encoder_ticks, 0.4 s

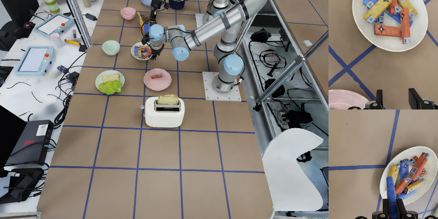R joints 96 -80 119 -149 -66 -177, 531 -76 161, 27 44 -86, -18 90 40, 12. L joints -79 -95 -120 -59 67 50, 477 223 125, 0 -39 -92, -61 -73 31, 38. Camera 456 1138 999, -4 -49 -87, -100 -1 5
3141,1134,3402,352,1296,39,12,1149,964,680,1380,2811,2614,38

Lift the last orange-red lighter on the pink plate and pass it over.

3123,1119,3386,405,1240,-30,0,1157,989,660,1389,2877,2456,38
